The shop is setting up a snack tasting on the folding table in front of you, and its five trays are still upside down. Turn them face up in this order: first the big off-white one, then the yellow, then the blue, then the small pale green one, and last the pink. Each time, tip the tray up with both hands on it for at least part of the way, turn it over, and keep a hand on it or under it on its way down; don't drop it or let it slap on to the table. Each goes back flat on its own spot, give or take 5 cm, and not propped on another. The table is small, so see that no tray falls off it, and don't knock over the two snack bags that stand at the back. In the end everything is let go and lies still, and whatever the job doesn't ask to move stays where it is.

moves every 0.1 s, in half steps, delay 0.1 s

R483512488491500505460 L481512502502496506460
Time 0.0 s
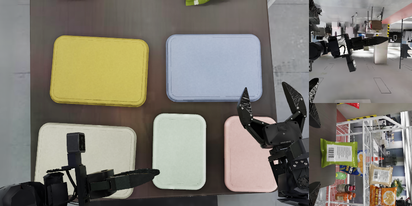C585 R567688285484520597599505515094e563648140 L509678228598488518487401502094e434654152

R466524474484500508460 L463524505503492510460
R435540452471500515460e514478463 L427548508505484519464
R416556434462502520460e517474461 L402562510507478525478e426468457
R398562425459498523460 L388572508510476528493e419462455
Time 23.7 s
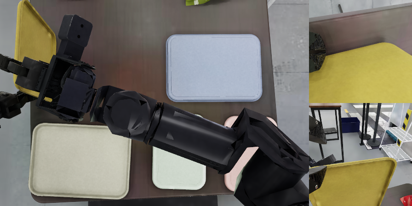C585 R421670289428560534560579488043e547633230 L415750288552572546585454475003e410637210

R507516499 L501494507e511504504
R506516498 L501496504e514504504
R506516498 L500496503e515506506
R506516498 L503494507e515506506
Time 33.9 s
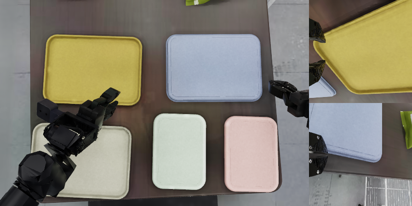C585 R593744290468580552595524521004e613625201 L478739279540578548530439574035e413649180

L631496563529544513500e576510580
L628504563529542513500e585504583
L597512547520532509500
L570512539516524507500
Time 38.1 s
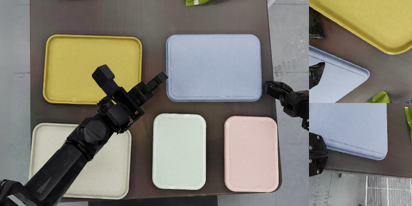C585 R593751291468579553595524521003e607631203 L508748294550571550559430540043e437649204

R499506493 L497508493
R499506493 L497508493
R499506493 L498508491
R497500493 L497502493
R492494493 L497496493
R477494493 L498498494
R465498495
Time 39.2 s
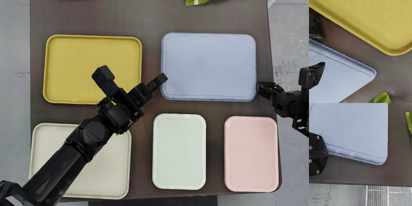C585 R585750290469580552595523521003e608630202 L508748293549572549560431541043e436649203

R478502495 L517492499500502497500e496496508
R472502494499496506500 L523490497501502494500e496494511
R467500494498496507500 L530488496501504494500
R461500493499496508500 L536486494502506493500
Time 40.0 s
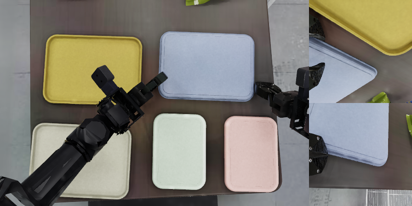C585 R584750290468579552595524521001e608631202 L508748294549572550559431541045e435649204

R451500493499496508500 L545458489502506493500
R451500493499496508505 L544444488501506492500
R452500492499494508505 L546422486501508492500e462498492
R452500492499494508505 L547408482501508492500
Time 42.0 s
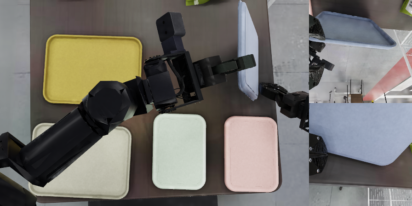C585 R587749289458575550591536522001e606632204 L557675289577558528558419507044e437639220

R498500504500500510505 L559494493e536482522
R501500504500500510505 L553498496500500500500e530478524
R500498503501500507505 L546502496
R501498504499500506500 L542506497
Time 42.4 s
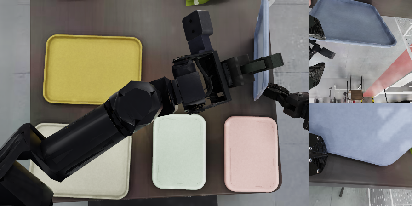C585 R587749289453572550588543521002e602634206 L569671289578555529556418506044e445636224

R501498504 L536508497
R503500503501500504500 L532510498
L527510499e510466531
R503502500 L523512500
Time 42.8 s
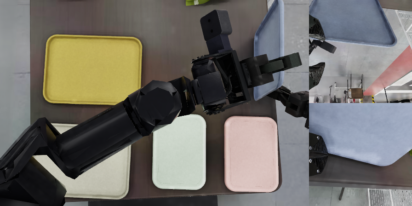C585 R588749289450571550586546521002e600635207 L577670289579555529555417507043e451633226

L510514500
L497514500
L493514501
L493514501
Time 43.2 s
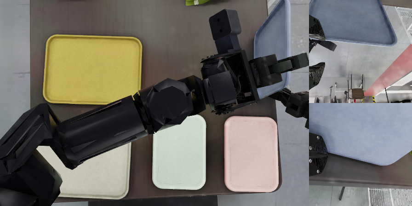C585 R588749289450571550586546521003e600635208 L580670289578555528556417506043e452627231

L493514501
L493514501
L493514501
L493514501
R515488490506506495540 L493514501
R528476480512512490540 L493514501
R532458451516516485540 L493514501
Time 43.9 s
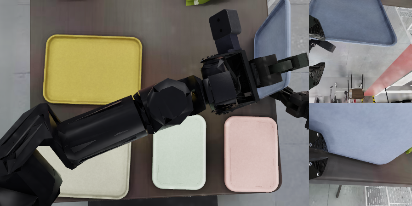C585 R590747290454570554588542520020e604633203 L580670289578555528556417506043e452627231

R521446437519520482526 L493514501
R500430420525524480515 L493514501
R483424413528526477507 L493514501
R460430419527526476500 L493514501
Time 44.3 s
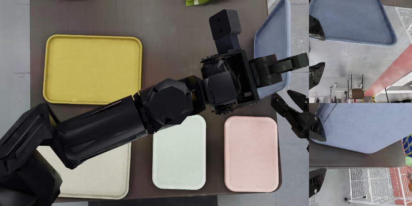C585 R597734280477564573597523510053e619623185 L580670289578555528556417506043e452627231

R450436435528528475500 L493514501
R442448467530526476500 L493514501
R446466487526526479500 L493514501
R462480510522522482500e448568483 L493514501
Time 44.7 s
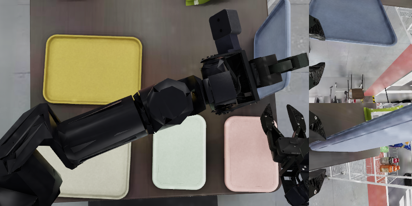C585 R588721272505548588600503493054e619625176 L580670289578555528556417506043e452627231

R476494522519518485500e447562489 L493514501
R496502534514516486500 L493514501
R498508542511514488500 L493514501
R506508549508508494500 L493514501
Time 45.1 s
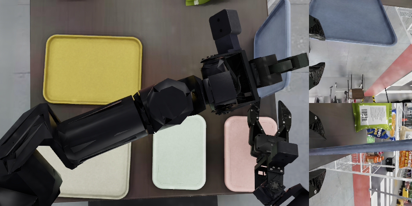C585 R583720276520535591598494481054e609636175 L580670289578555528556417506043e452627231

R508512545 L493514501
R514506527 L493514501
R506500511 L493516501
L493514501
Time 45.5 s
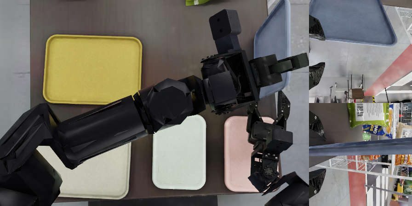C585 R584721283523532592597493478054e604640178 L580670289578555528556417506043e452627231

L493514501
L493514501
L493514501
L493514501
L493514501
R502500499500502497460 L493514501
R502500499500500497460 L493514501
R498502501500500500460 L493514501
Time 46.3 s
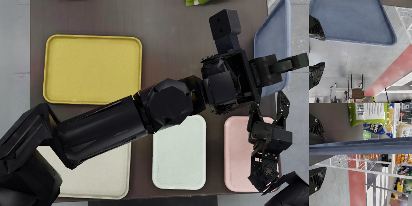C585 R585721283524532592597492478038e604641178 L580670289578555528556417506043e452627231

R500502500500500500470 L493514501
R502502499500500500483 L493514501
R503502497500500500488 L493514501
R503502497500500500488 L493514501
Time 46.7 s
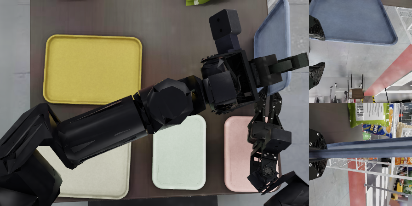C585 R584721284523532592597492478012e604641178 L580670289578555528556417506043e451627231

R503502497500500500488 L492514499
L493514501
L494514499
L494514499
L494514499
L493514501
L493514501
L493514501
L493514501
R497498500499500511490 L482498499
R494496499499500524490 L472480500
R476492502499498540490 L443488497498502501500
R461486503499500552490 L417508493498504504500
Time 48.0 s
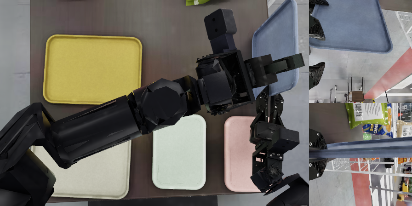C585 R584721283520536591597504477012e605640177 L576668288577557528558419506043e447627231

R448486506497500557490 L397556488495504509500
R439488508497500557490 L403576478495506509500
R429494511497500557490 L403590473494506512500
R424498511495502558490 L402592471493506513500
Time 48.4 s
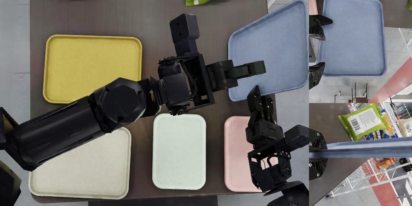C585 R574722283505545589588541475012e607638175 L557679285575562523562422506043e433629229

R419502511493504558490e483514485 L403590473494506512500
R416502514493504558490e479518486 L403590476494506512500
R422504515491506556490 L403590473493506513500
R425508515490506554490 L402590474493506513500
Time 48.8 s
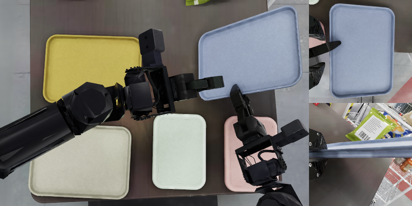C585 R559725284488550586563571468012e604641173 L538696280570569517569428507043e421630225

R431508517490506554490 L400590475494506512500
R440508521490508552490 L400592475494506512500
R459504523491510543490 L402592474493506513500
R465502521492508538490 L402592474493508513500
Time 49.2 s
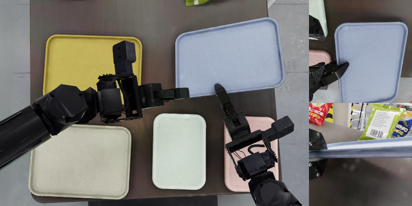C585 R547729285474551582531585457012e600644173 L519714275565575511575434506043e414630222

R475502520491508536490 L403588476493508513500e490510485
R481502521491510536490e480512504 L404584477493506513500e495512484
R488510517493508526490e477514503 L431562484495502507500
R493520511497506518490 L449546488497502505500
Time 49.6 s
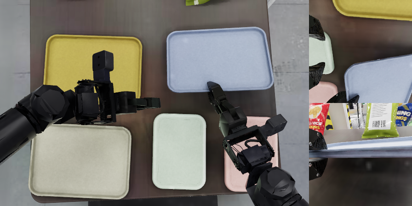C585 R542732287467551579506585448012e596646175 L500731270559580505580441505043e413631219

R497534503495504509490 L475522492
R496540501493502503490 L492508496
R498548494480500501490
R499556486470498498487
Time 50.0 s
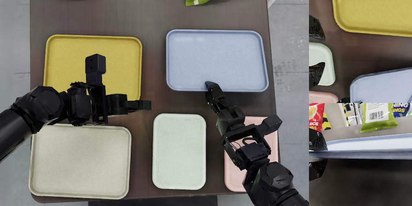C585 R541739287466553577500582443015e592648177 L496735269558582504581442506043e412631219

R498546491470498498484
R499540493473500499481
R497522497484500500479
R499508498496500501477
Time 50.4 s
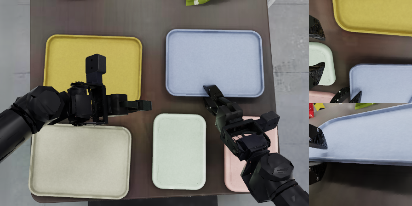C585 R541748285466567566500570429023e591649181 L496735269558582503581442505043e412631219

R499504498500500500477
R499502498500500500477
hold
hold
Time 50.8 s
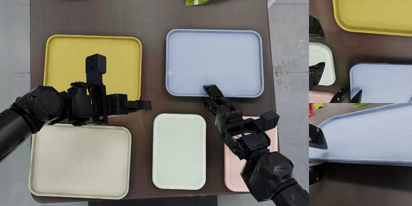C585 R541748285466567566500570428023e591649181 L496735269558582503581442505043e412631219

R498500501497500500514 L500500500500500500463
R498498507494500499513 L500500500500500500463
R497496505492500499511 L500500500500500500471
R495494504490498500505 L500500500500500500489
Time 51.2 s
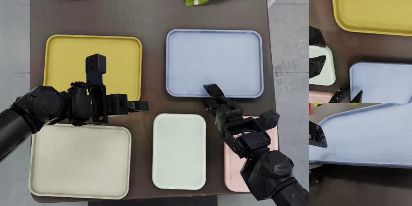C585 R542749285466570563500567426032e591649182 L496735269558582503581442505012e412631219

R496494495486498501500
R500496490484500500500
R500480484483500498500
R498466478482500499500
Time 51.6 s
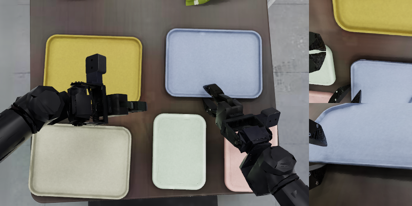C585 R541749283466577554500558418034e592648182 L496735269558582503581442505003e412631219

R488444463494498505500
R477434446505496506500
R467452406508492509500 L512502498
R454466383510490512500 L523504500
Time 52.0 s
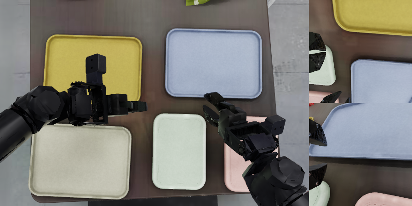C585 R539740273464578551500555416035e598644174 L496735269558582503581442505003e413631219

R454484364510490512500e517472401 L546508499
R452488364510490512500e508472406 L560512498
R454494364509492514500 L579516495
R454496367509492514500 L586520498
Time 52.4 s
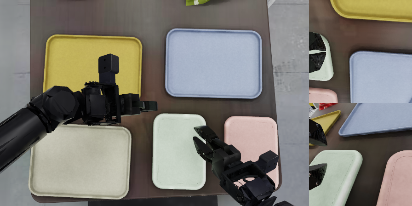C585 R531736248454570554500561421035e602639157 L505737269558582504582442505003e420633221

R454506364509492511500 L577524497
R453510363509490511500 L567526497
R454518364507490512500 L543526499
R457524370507492512500e473496455 L530522496
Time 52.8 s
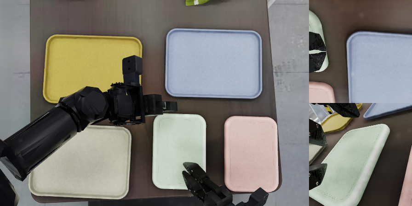C585 R522737222446562556500567426035e603634146 L520741269558581503581442505003e432636223

R465528402505494509500e471504467 L512516498
R477528431502496506500 L503508497
R490512475
R493502495
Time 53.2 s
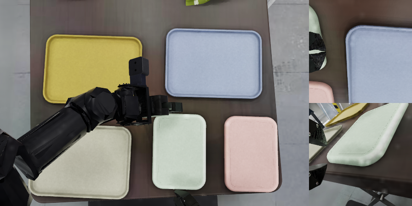C585 R517743203441558556499569428035e599634140 L522743269558582503581442505003e437636223

R495494509
R493494508
R493492508
R493494508
R495494507
R497494505
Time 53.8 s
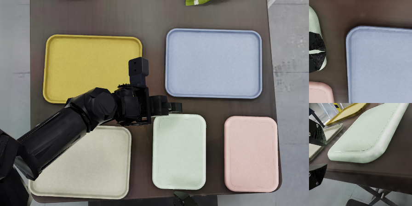C585 R517743203440558556499569428035e598634140 L522744269558582503581442505003e437636223

R495496504
R495496504
R495496504
R498496504
R498496504
R498496504
R498496504
R498496504
R500498503
hold
R500516503500500500518 L502516499
R500534503500500500518 L500532497
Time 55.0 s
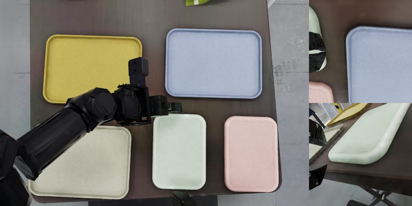C585 R516743203440557556499569428036e598635141 L522744269558581504581442505003e438637223

R498540501500500500515 L501532492
R500538500500500500506 L503526487
R500522500 L502514477
R500508503 L502506468
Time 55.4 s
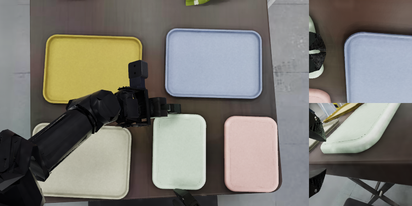C585 R516750203440557556498569428052e594639143 L522750268558582504581442505003e442637222

L500500459
L499500454
L501500453
L500500456
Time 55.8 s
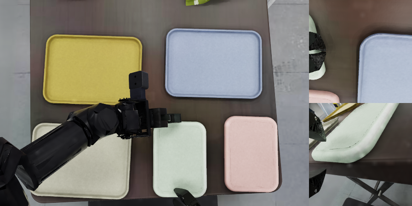C585 R516751204440557556499569428052e594639143 L522750260557582504582442505003e435640218

R498486501 L501498473
R498472504 L501498489
R502448509 L501500494
R503434510 L501500494
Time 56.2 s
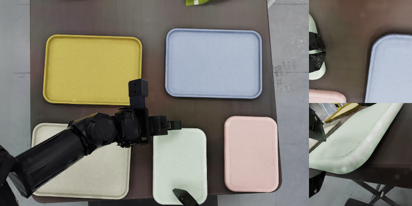C585 R515747204440557556499569428052e596637142 L522750256558582504581442505003e431641216

R502416519 L499500493
R503404526 L500502490
R500398538 L501502492
R500402544e527458483 L501502492
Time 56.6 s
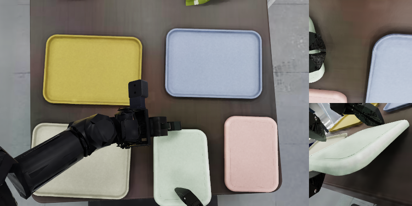C585 R516731208440558556499569428053e603629139 L522750255558581504581442505003e431641215

R500406557e521468488 L499500493
R505412566 L498500491
R505420576 L499500493
R503426580 L499502493
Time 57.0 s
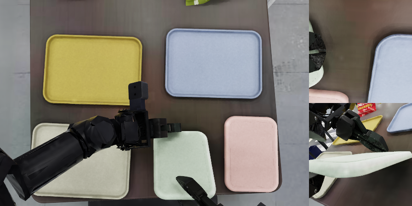C585 R515713219440558555499569427052e608624138 L522750254558582504581442505003e430642215

R501444571 L501500494
R502456563 L501500494
R504478533
R503490516
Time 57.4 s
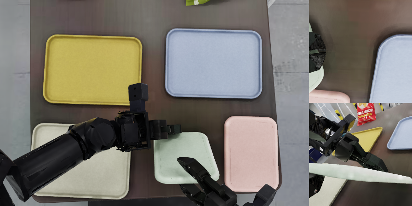C585 R515703231440557556498569428052e610624141 L522750253558582503581442505003e430642214

hold
hold
R503500500500500500460
R503500500500500500460
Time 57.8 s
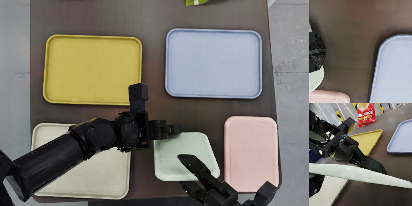C585 R516703232440557556498569428049e610624142 L522750253558582503581442505003e430642214

R503500500500500500460
R502500499500500500472
R502500499500500500485
R503498503502500499490
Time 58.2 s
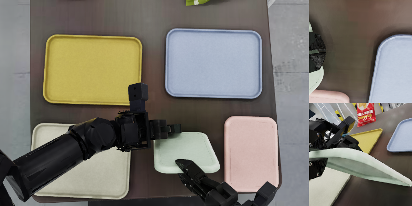C585 R516703231440557556498569428011e610624142 L522750253558582504581442505003e430642214

R503498503502500499490
R503498503502500499490
R501498504
R501498504 L499500496
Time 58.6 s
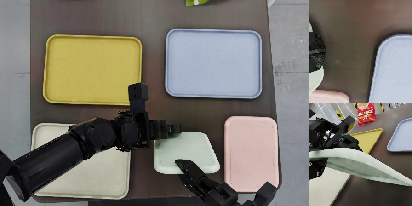C585 R516703231440557556499569428010e610624142 L522750253558582504581442505003e430642214

R502498506
R502498506
R502498506
R504498505
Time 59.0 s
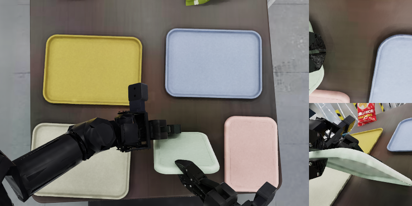C585 R515703231440557555499569428010e610624142 L522750253558582504581442505003e429642214

R504498505
R502498506
R502498506
R504498505
R504496505
R502496506
R502498506
R502498506
R503498507
R503498507
R504482512490500500490 L494484505
R504466517478500502490 L489468512
R500452523463500502490 L458450524502494499500
R496444527450500502490 L431438535503488495500
R492450538447502502490 L398452526504480492500
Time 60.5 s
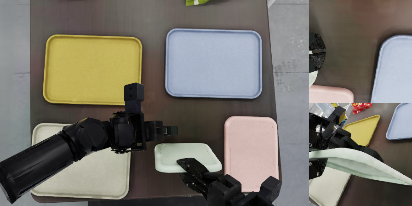C585 R516699232440569539499549413010e610626146 L517743252558581503581442506003e421640212

R488464543447502502490 L384466512504476489500
R486490543447502504490 L382478500504474489500
R485510545447502504490e440574616 L389480503502476490500e418478430
R492540545443502503490e440558623 L417484506502482493500e445482444
